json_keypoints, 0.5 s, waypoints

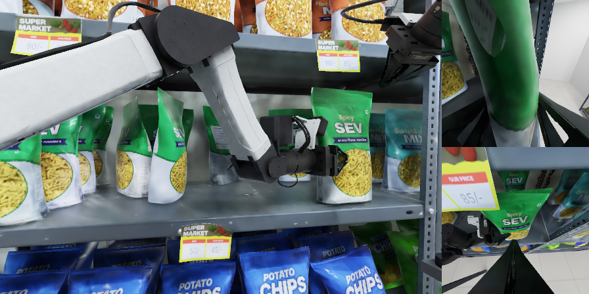R 204 -323 275, 84 -4 -55, -4 -100 0, 0. L 315 -290 113, 29 -96 2, -96 -29 1, 66. Camera -150 64 156, 99 -16 -3, -16 -99 0
{"right": {"points": [103.4, -318.6, 340.3, 204.1, -312.8, 274.5, 203.3, -332.8, 274.6]}, "left": {"points": [280.2, -175.5, 110.2, 273.5, -302.7, 113.7, 355.7, -278.1, 112.7]}}

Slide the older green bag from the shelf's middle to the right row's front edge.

{"right": {"points": [103.3, -318.6, 340.5, 204.1, -312.8, 274.8, 203.3, -332.8, 274.9]}, "left": {"points": [275.6, -181.4, 111.3, 268.4, -307.7, 112.3, 346.0, -286.5, 112.4]}}
